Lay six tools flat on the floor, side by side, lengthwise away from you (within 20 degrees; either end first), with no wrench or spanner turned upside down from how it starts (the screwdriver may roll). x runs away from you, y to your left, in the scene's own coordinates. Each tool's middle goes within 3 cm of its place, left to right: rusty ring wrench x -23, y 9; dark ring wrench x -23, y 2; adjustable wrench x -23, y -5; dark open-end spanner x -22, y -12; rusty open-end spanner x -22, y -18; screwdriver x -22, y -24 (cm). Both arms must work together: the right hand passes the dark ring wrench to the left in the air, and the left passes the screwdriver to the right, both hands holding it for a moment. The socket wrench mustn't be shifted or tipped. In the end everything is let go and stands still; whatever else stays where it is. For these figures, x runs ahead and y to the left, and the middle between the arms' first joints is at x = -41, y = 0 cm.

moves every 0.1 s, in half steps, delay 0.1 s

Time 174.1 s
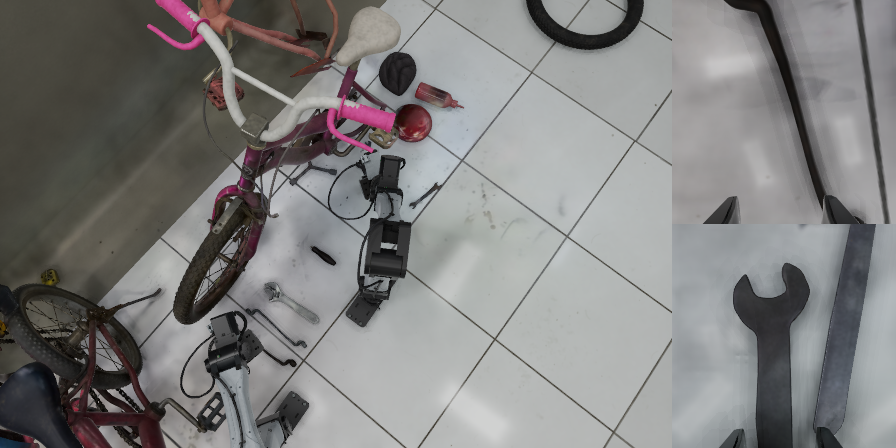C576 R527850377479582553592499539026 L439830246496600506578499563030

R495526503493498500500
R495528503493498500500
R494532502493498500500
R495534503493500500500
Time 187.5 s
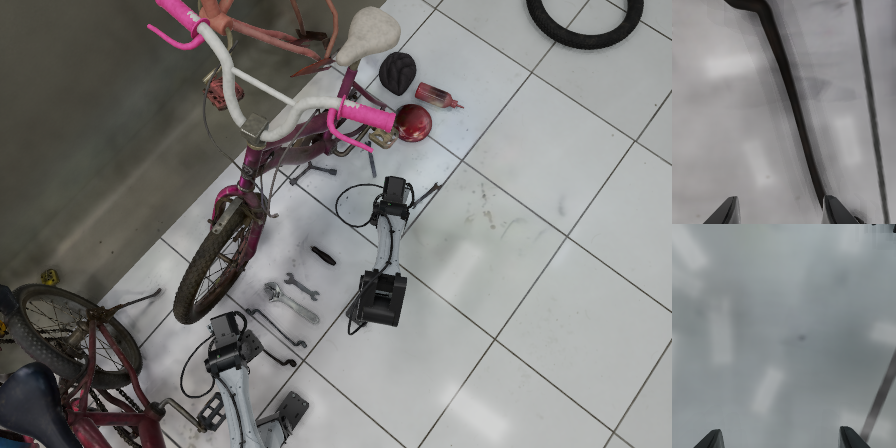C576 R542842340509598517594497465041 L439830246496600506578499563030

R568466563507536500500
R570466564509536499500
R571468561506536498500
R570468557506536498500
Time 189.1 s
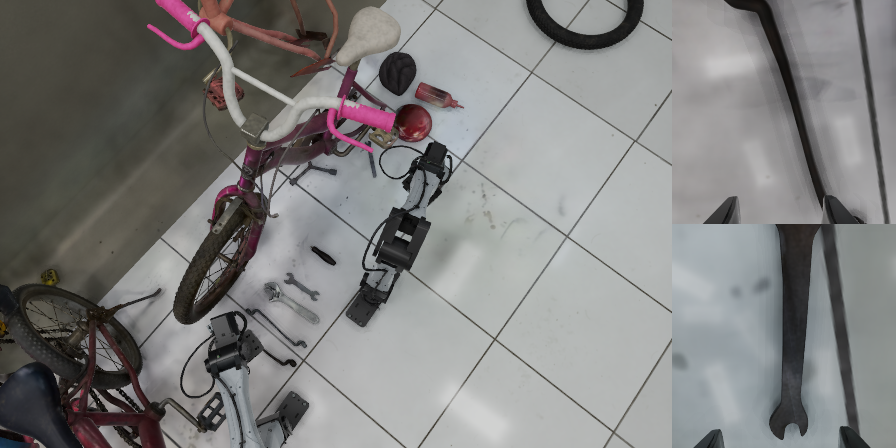C576 R565844360509599506568499426041 L439830246496600506578499563030

R535488525509508492500
R535486525509508492500
R533482521507508493500
R530478521507506493500
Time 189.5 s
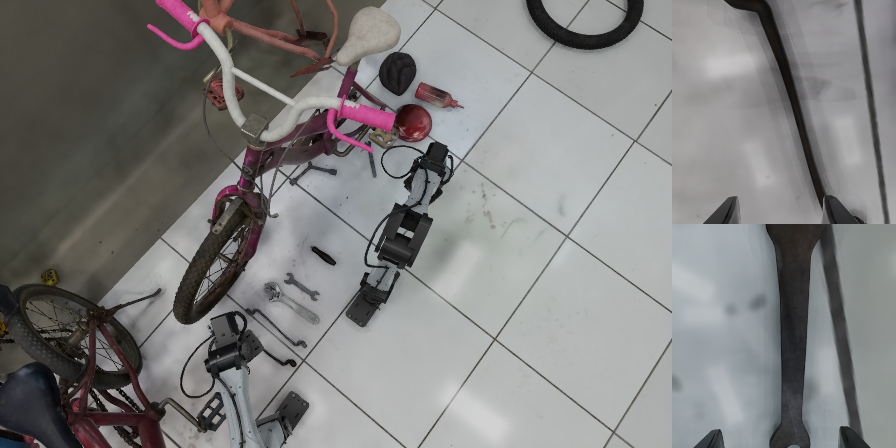C576 R566847361509599506566498425041 L439830246496600506578499563030

R530474521509506492500
R526474519509504492500
R528474517509504492500
R526474519509504492500
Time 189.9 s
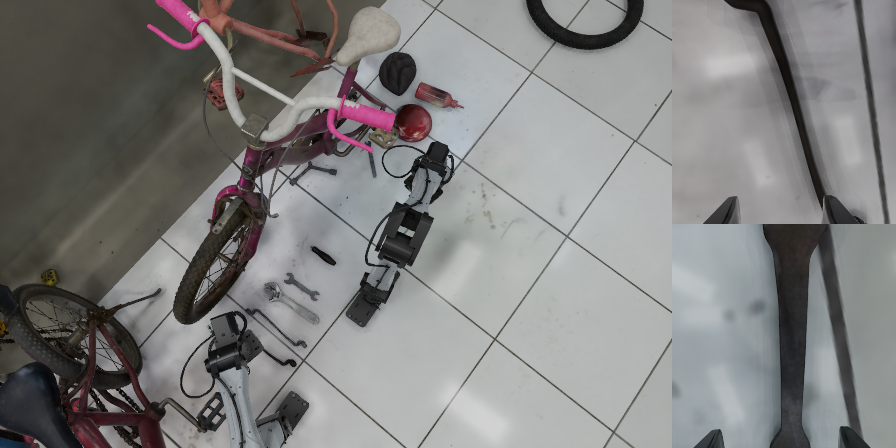C576 R566847361509599506565498424041 L439830246496600506578499563030

R524478515507504493500
R515484509504502495500
R509490503
R504494502
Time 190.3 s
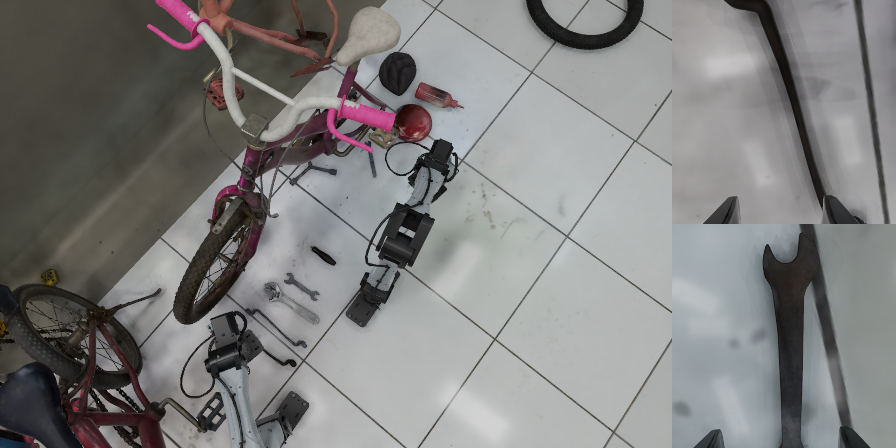C576 R570844363512599509564499423041 L439830246496600506578499563030

hold
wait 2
R501508497
R501518497
R502530496
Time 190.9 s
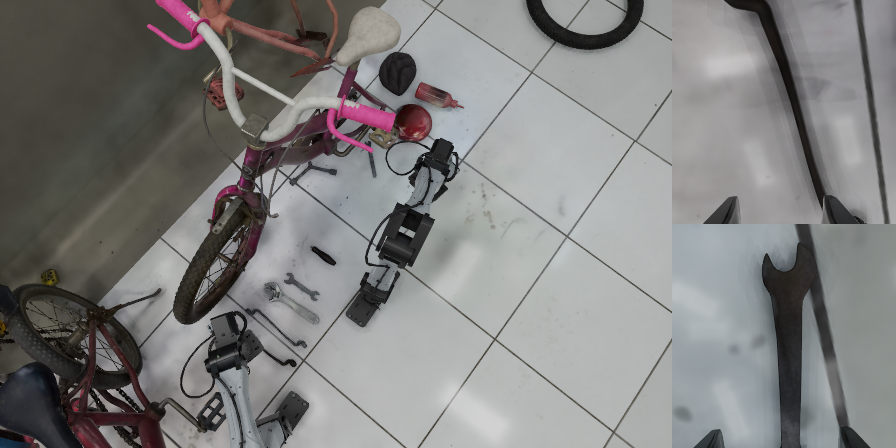C576 R570844364513599510564499423041 L439830246496600506578499563030

R497540488
R494552480492498503500
R492560477489498505500
R491550475489498505500
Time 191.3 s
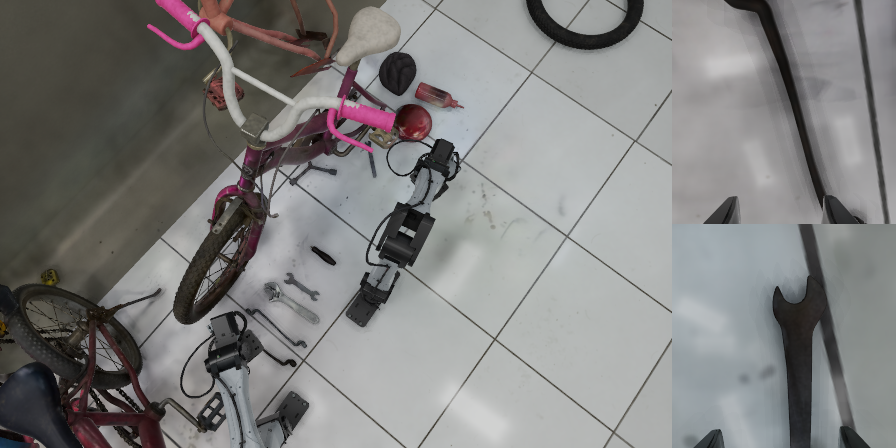C576 R572846366515598514563501423041 L439830246496600506578499563030

R492548477489498505500
R491544479491498504500
R491546479491498504500
R489548476489498505500
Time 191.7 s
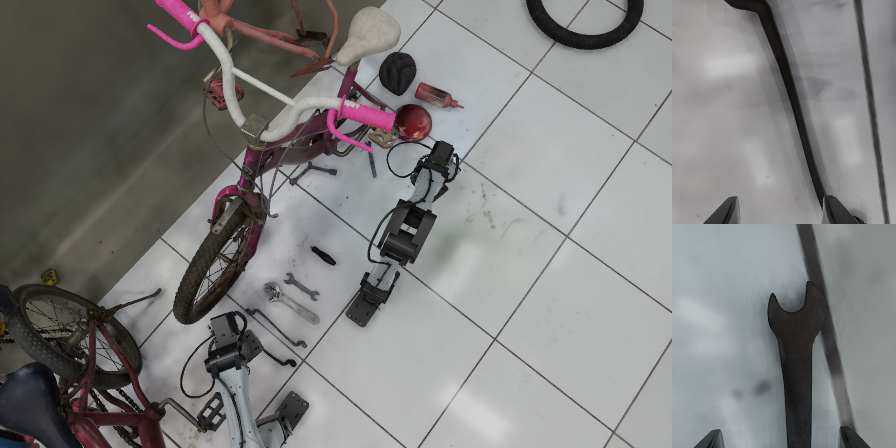C576 R572849366515598513563501422041 L439830246496600506578499563030

R490546478490498507500
R490548478490498507500
R490544478492496505500
R487538477492496505500
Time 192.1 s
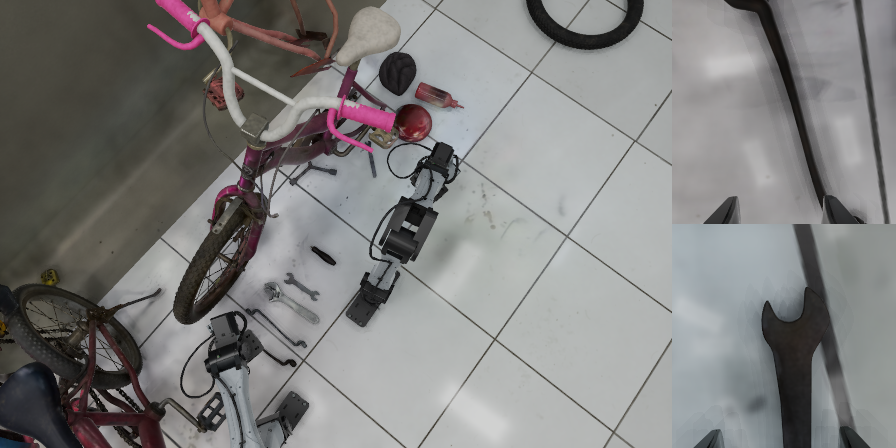C576 R573852366515598513563501422041 L439830246496600506578499563030

R487532477492496505500
R486528478492496505500
R486528478490496507500
R486528478490496507500
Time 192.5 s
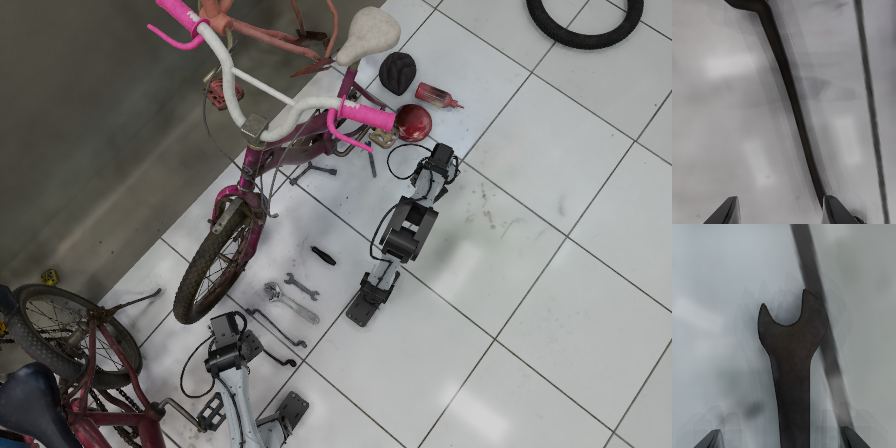C576 R573853366515598513563501422041 L439830246496600506578499563030

R488524482492496505500
R490514488495498503460
R495506496498498501460
R497504495498500501484
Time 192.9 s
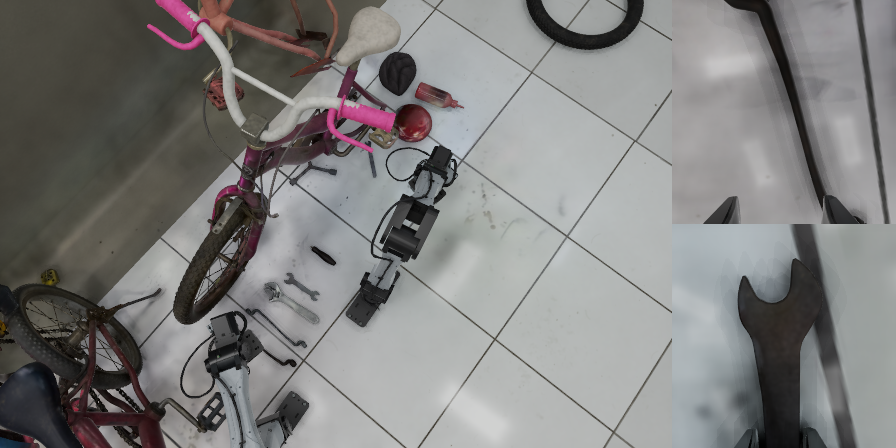C576 R572856364513599510564499423015 L439830246496600506578499563030

R498504497498500501488
R498504497498500501488
R498504497498500501488
R498504497
R498504497
R498504497
R498504497
R498504497
R498504497
R498504497
R498504497
R495480496
R495456496
R492434495
R494414506508498497490
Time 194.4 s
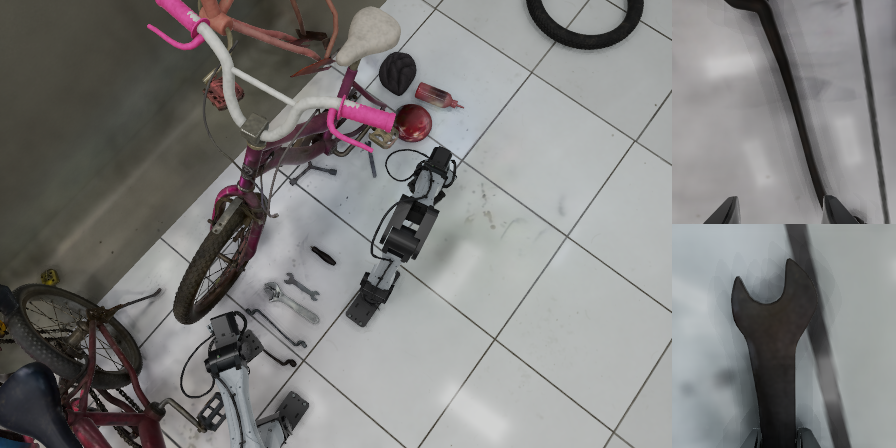C576 R570856360510599505564497423013 L439830246496600506578499563030

R487408513516490492490
R477408520522480490490
R464424507522472490490
R446448490516464495490
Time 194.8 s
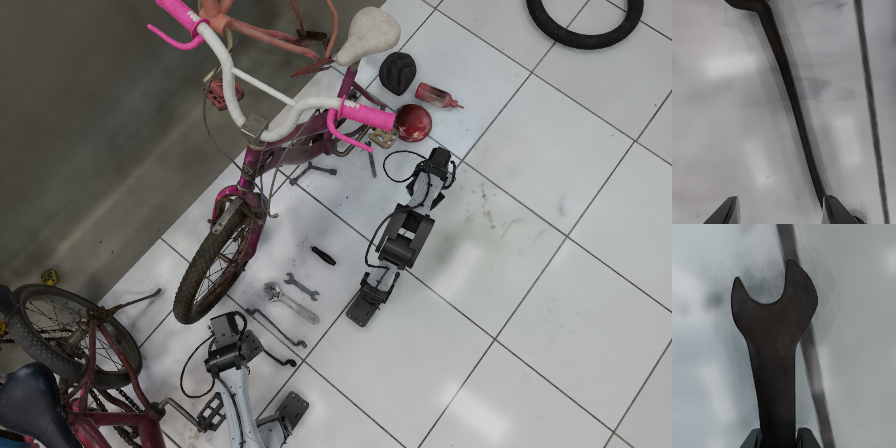C576 R567848357510599505567496426013 L439830246496600506578499563030

R439464483512460497490
R440466484512458497490
R439468487513458498490
R439468490513458498490
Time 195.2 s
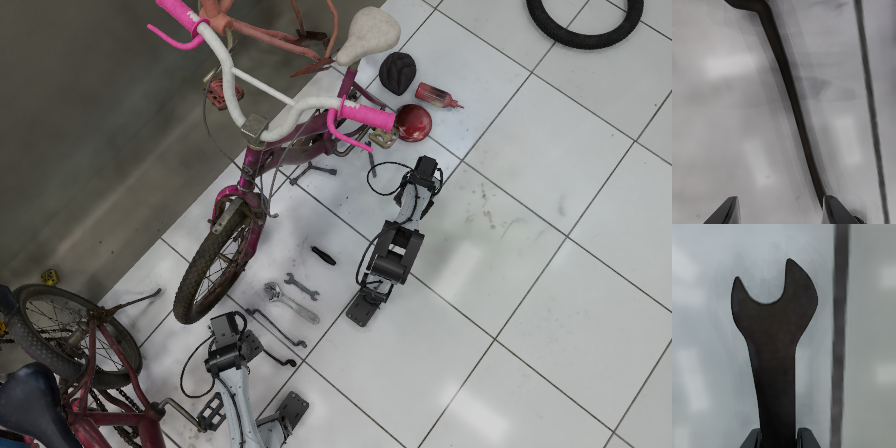C576 R558847349509599506579496439013 L439830246496600506578499563030

R437470488513458498490
R436472487513458498490
R438474486514458500490
R438474486514458500490
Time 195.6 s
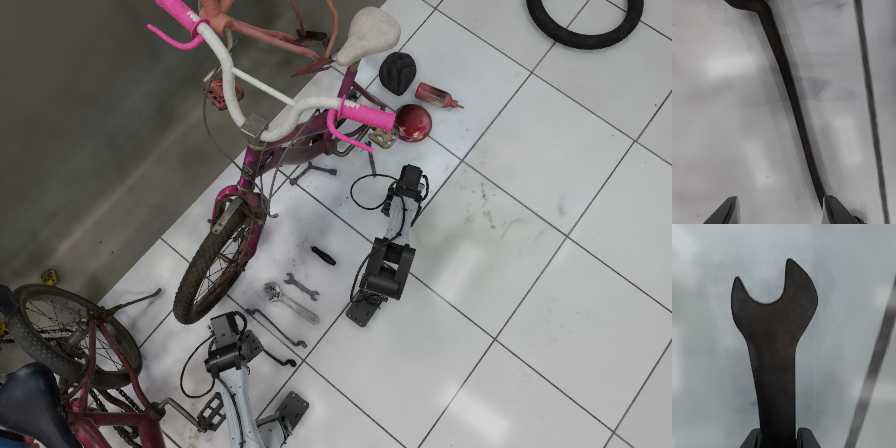C576 R548846344507599508590497457013 L439830246496600506578499563030

R437476484514458500490
R434476483513458501490
R436478482511460502490
R434478483511460502490
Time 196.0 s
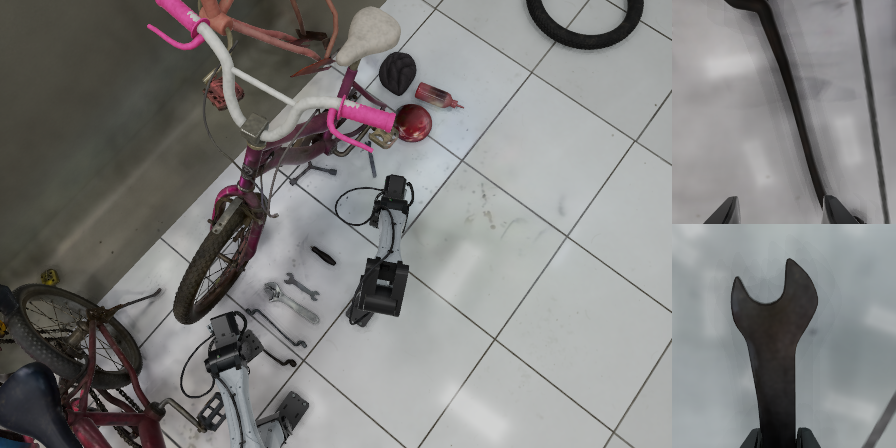C576 R539846338505599510597497477013 L439830246496600506578499563030

R434480483514460503490
R433480482514462503490
R434480479512462504490
R434480479510464505490
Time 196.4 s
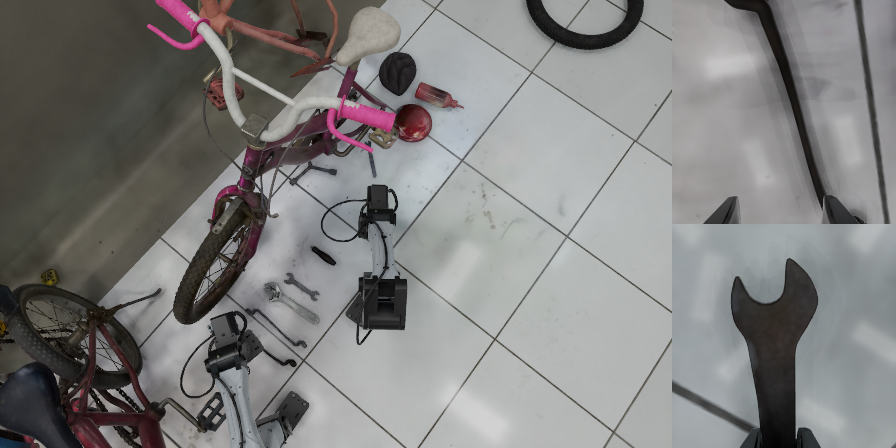C576 R530846332503599511600497496013 L439830246496600506578499563030

R434482479510464505490
R433482477510464505490
R431484475510466505490
R431484475509468506490
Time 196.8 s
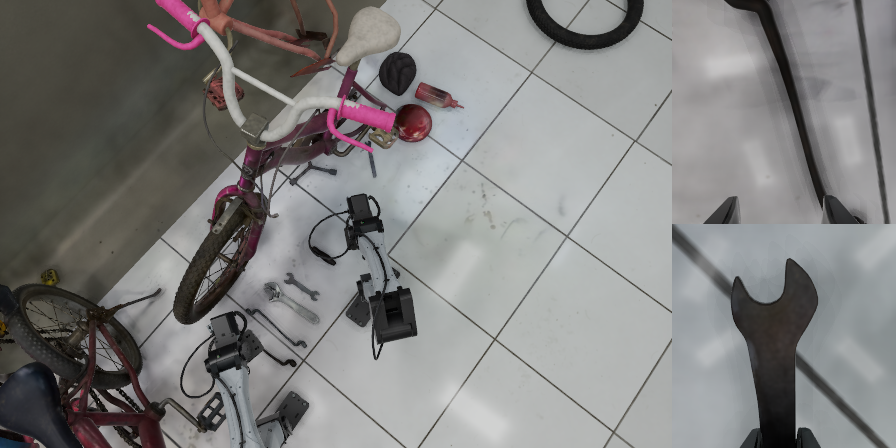C576 R519846325500599511598498522013 L439830246496600506578499563030

R433484474509470506490
R435484473509472506490
R434484472510472508490
R434484472509472506490
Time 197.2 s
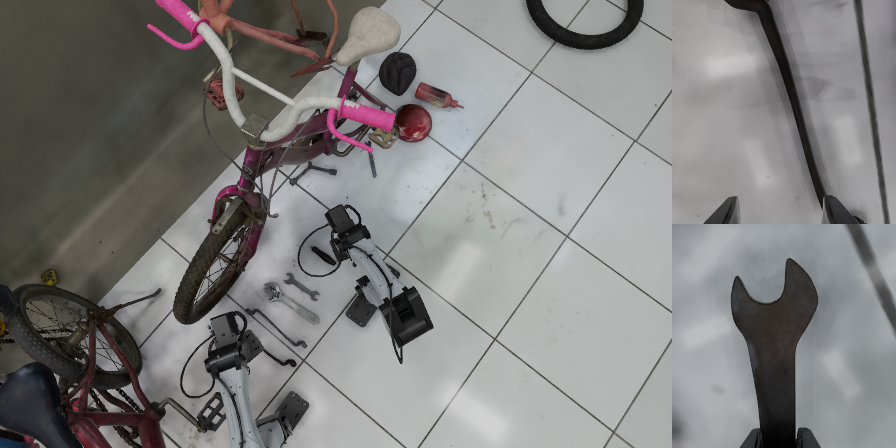C576 R509846319497599511590499543013 L439830246496600506578499563030

R434484472507474507490
R434484472507474507490
R434484472507474507490
R430484474507474507490
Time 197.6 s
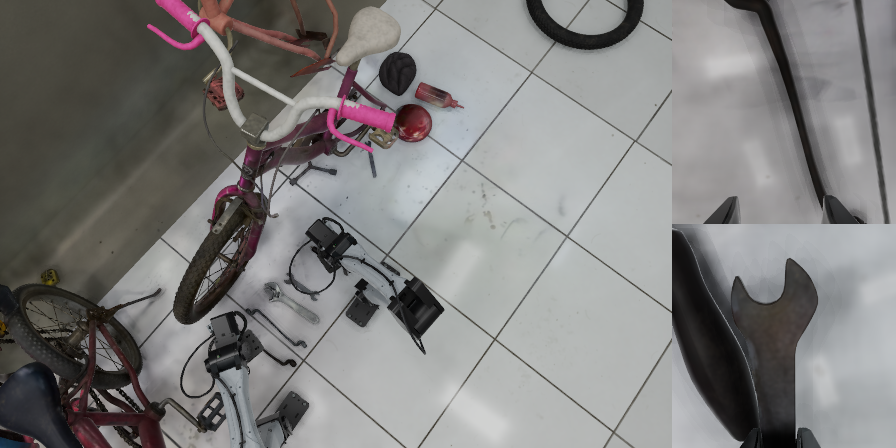C576 R500847311495600508580499560013 L439830246496600506578499563030

R426484479508474509490
R422484479509474511490
R421490485512476514490
R424492490510480515490
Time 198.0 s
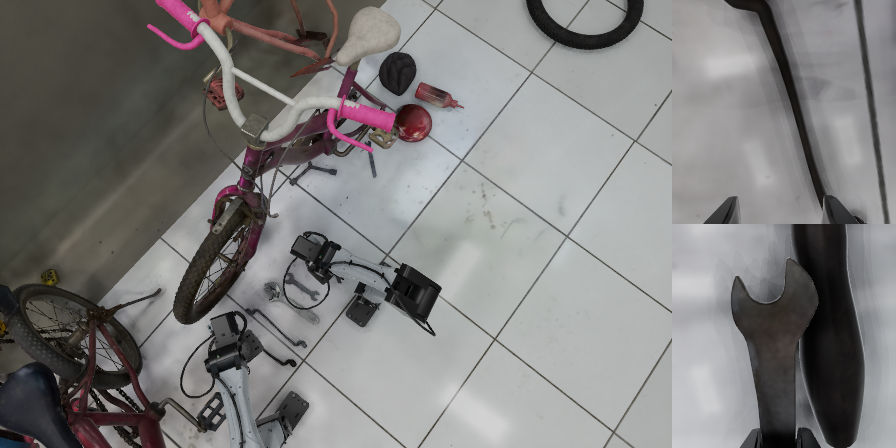C576 R493850304496600506567498574013 L439830246496600506578499563030

R439492494509486513490
R452496500508492512490
R460498505509496513490
R467502505508498512490
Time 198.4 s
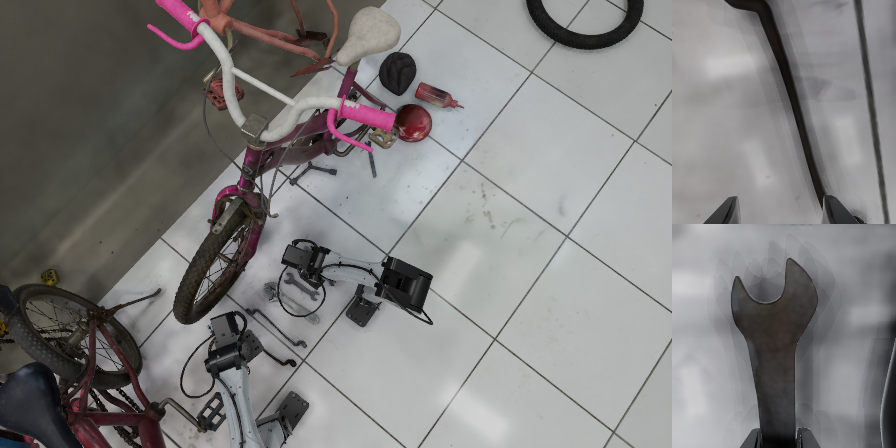C576 R486853302493600507560499580013 L439830246496600506578499563030

R478504503505498508490
R478502503505498508490
R478500503505498508490
R478502503505498508490
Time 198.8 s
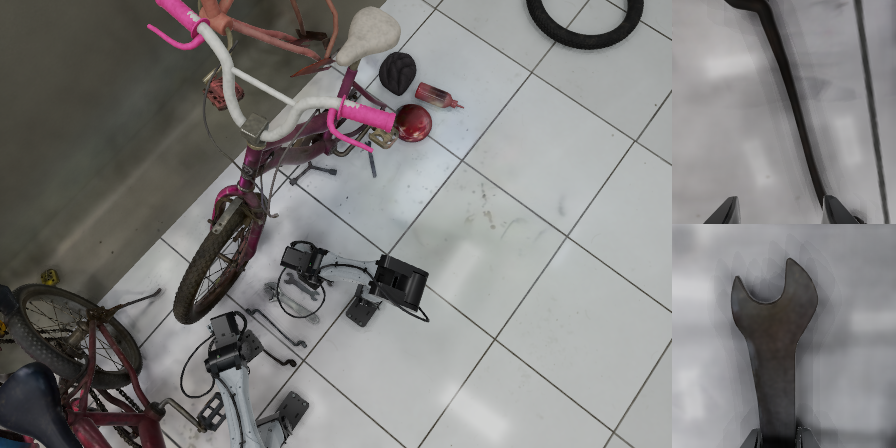C576 R485856302492599507559499581013 L439830246496600506578499563030

R482506502504498507490
R484504501503498505490
R486502500503498505490
R487500499503498505490
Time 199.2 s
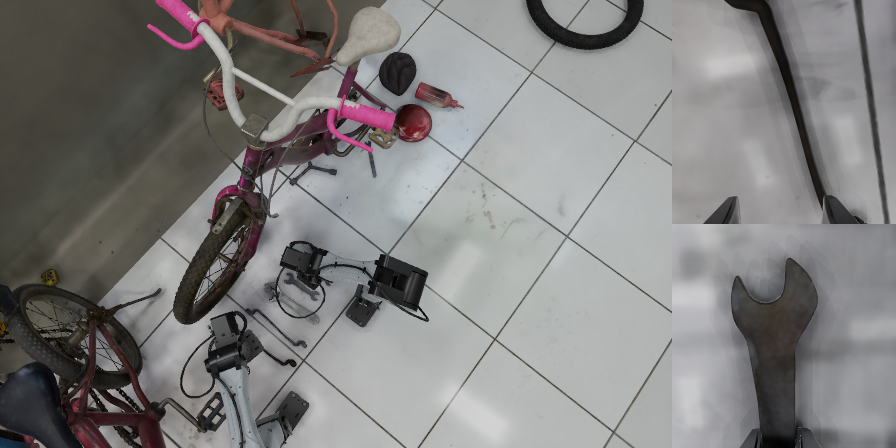C576 R484856303490599509559499581013 L439830246496600506578499563030

R487500499502500506490
R487500499502500506490
R487500499
R489500498
R489500498
R489502498502500503524
R489502498502500503524
R489500498501500504518
R500500500500500500500
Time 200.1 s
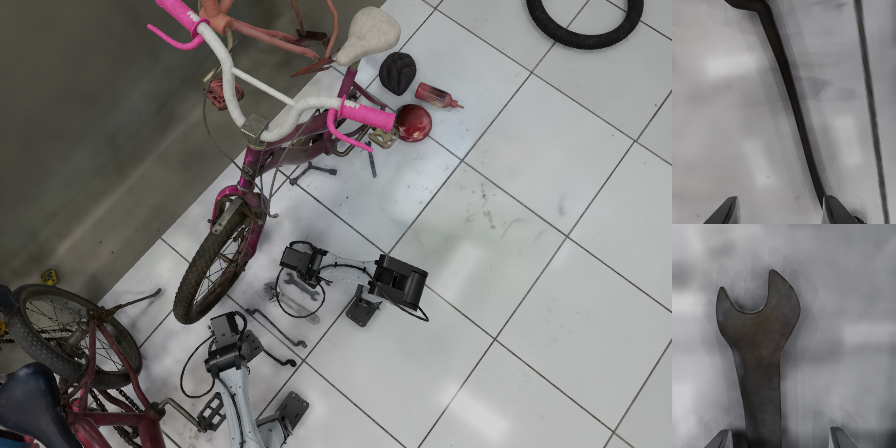C576 R484856304490599512559496581035 L439830246496600506578499563030

R500500500
R497496499
R497494499
R494492499
R494490499
R496490501
R497492499
R494492499
R497470499
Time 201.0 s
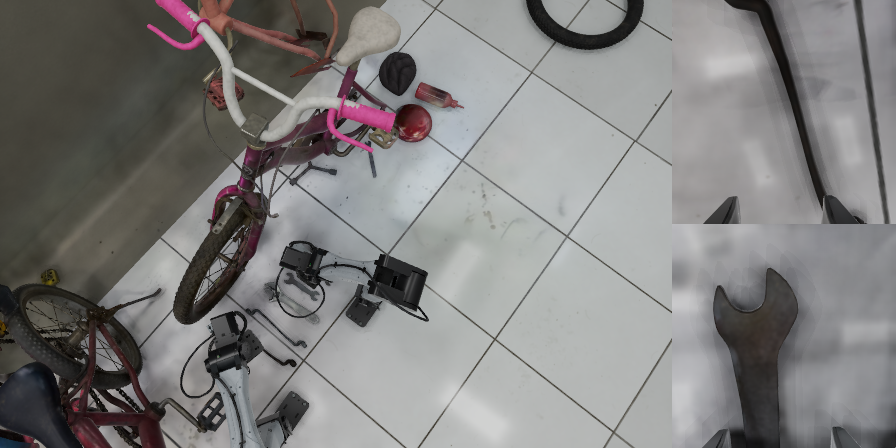C576 R484856304490599512559496581036 L439830246496600506578499563030

R497448499
R485428503501500509500
R463410510504500521500
R457404511506500524500
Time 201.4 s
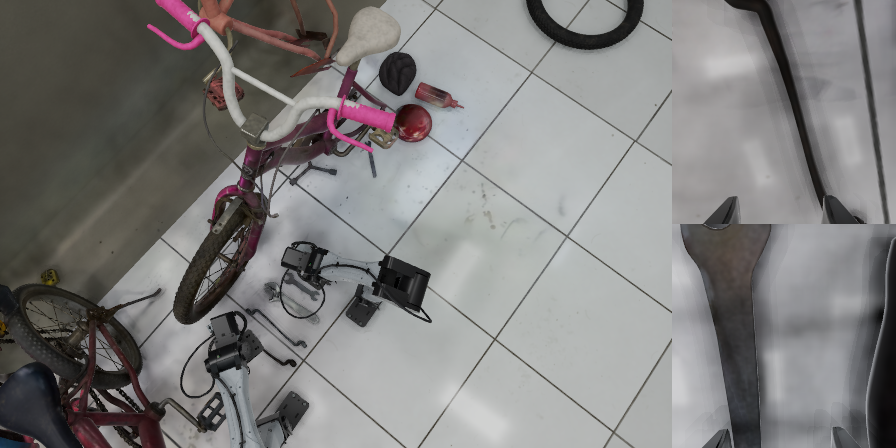C576 R490852302499600509558493581036 L439830246496600506578499563030

R463406510505500523500
R468406506503500522500
R472406504503500522500
R475406502501500523500
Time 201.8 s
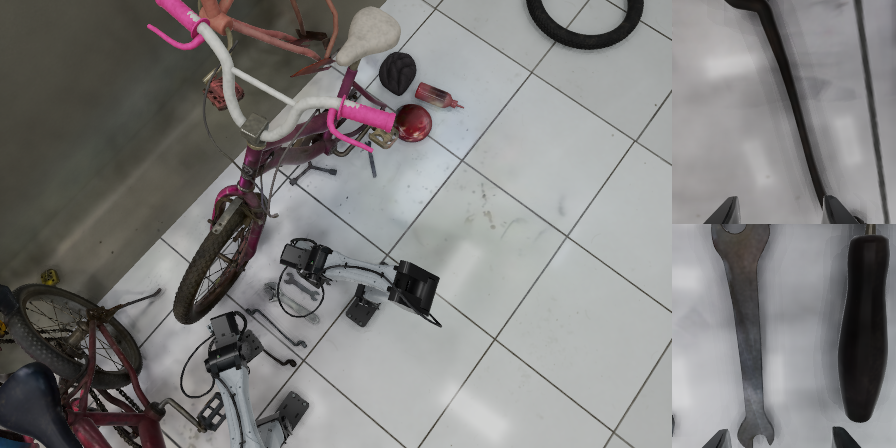C576 R489843302498600509558494581036 L439830246496600506578499563030

R477408498501500523500
R476428499500498522500
R473448503501498521500
R476462504502500518500
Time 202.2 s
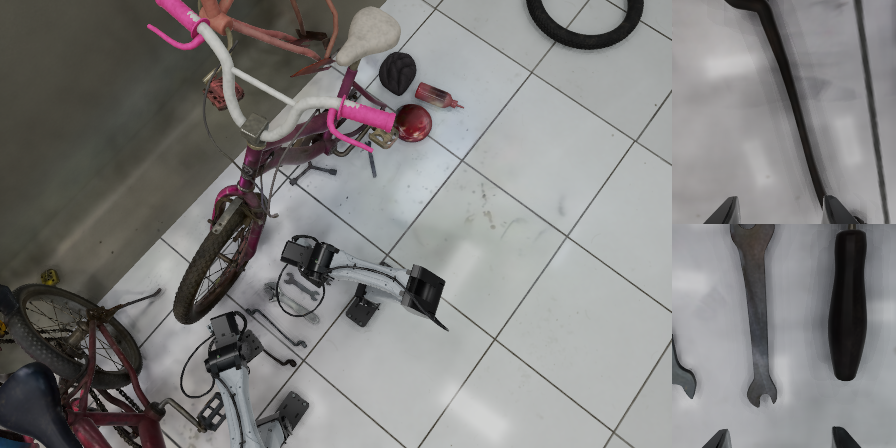C576 R490833302495600508558497581036 L439830246496600506578499563030

R476464504504500517500
R476464504504500517500
R476464504504500517500
R481472503503500515500
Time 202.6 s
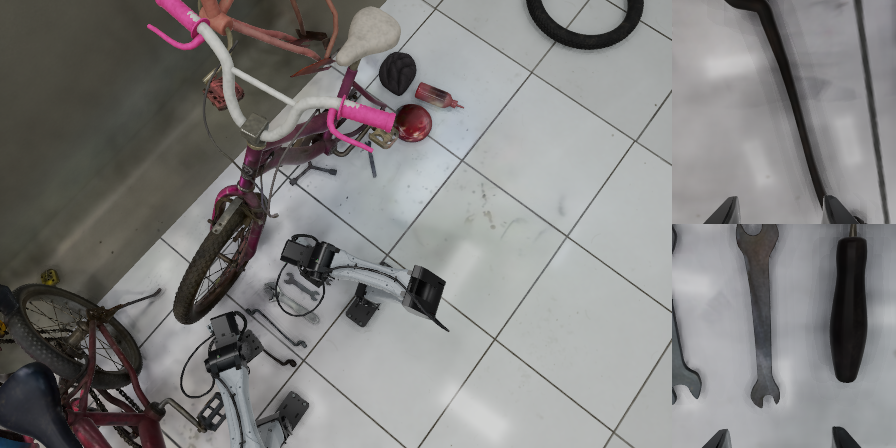C576 R489831302492599508558498581036 L439830246496600506578499563030

R488484500501500509500
R494494499
R497496499
hold
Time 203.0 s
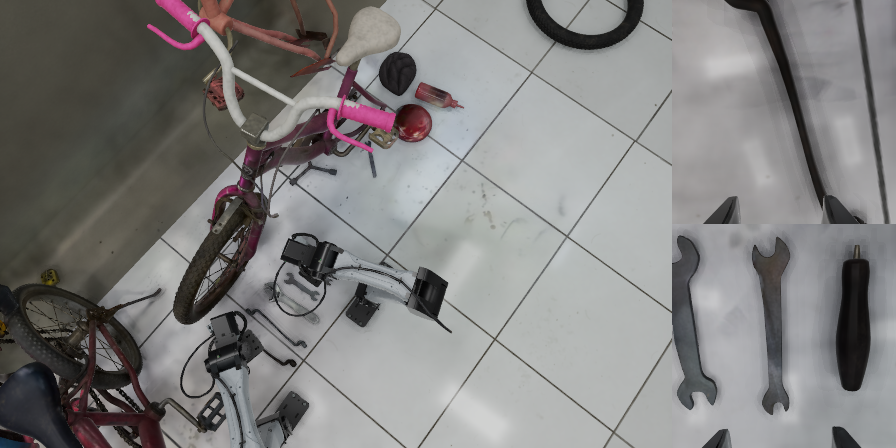C576 R487829302488599509558500581036 L439830246496600506578499563030

hold
hold
hold
hold
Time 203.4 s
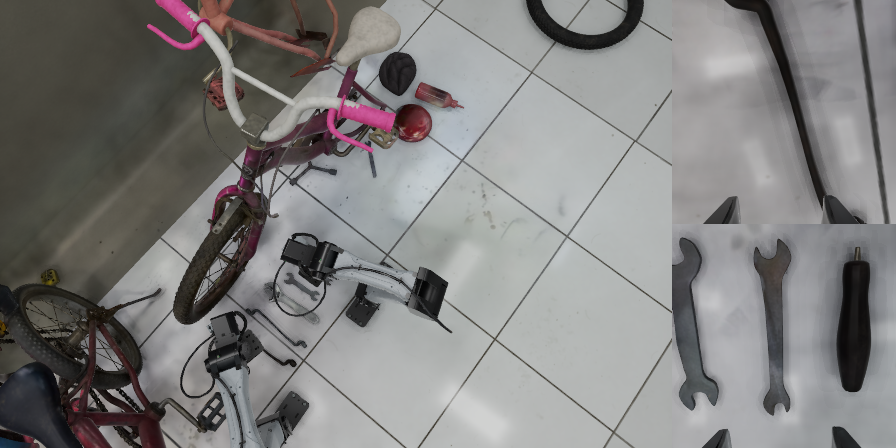C576 R487829302487599509558500581036 L439830246496600506578499563030

hold
hold
hold
hold
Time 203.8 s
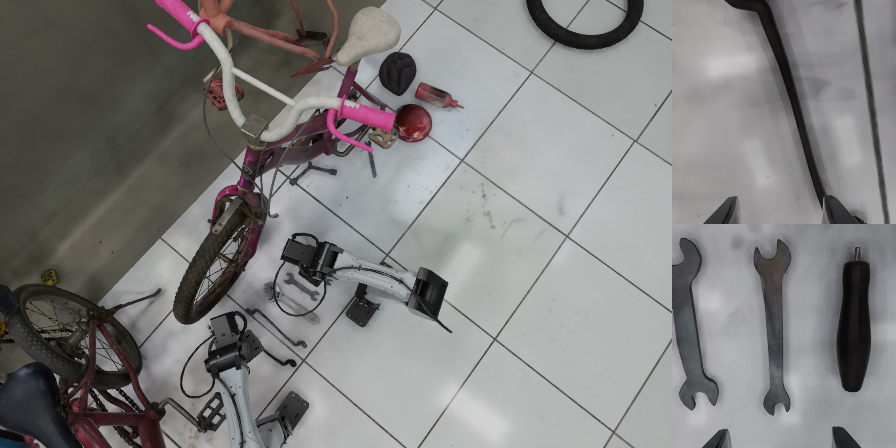C576 R487829302487599509558500581036 L439830246496600506578499563030

hold
hold
hold
hold
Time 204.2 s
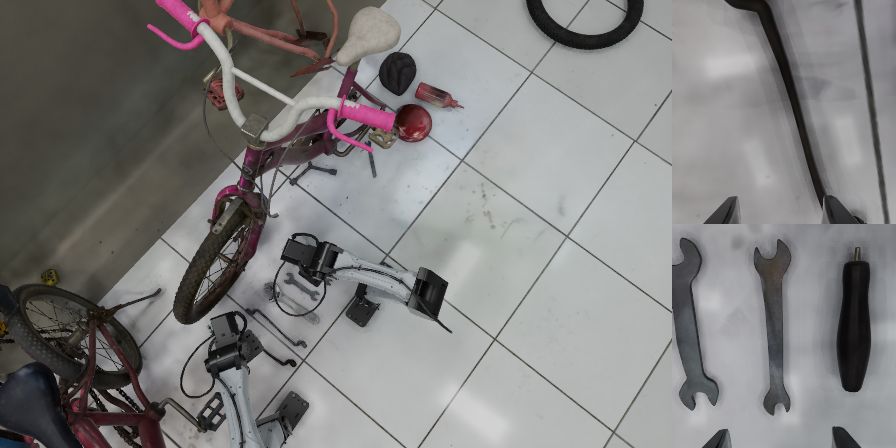C576 R487829302487599509558500581036 L439830246496600506578499563030

hold
hold
hold
hold
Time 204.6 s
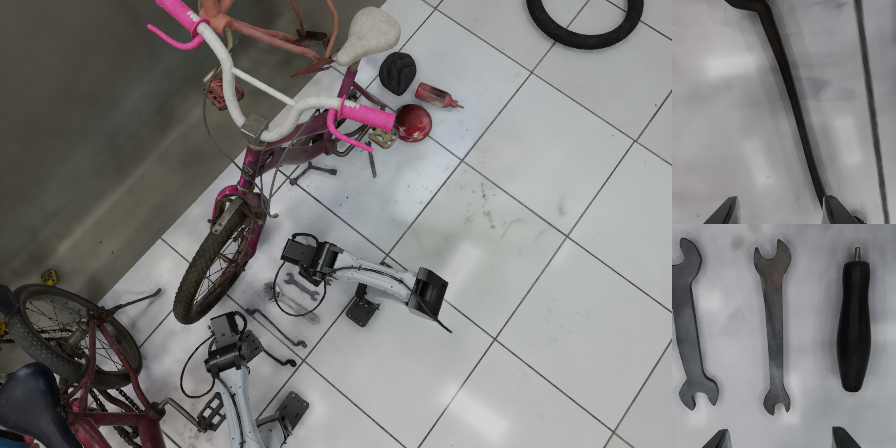C576 R487829302487599509558500581036 L439830246496600506578499563030

done
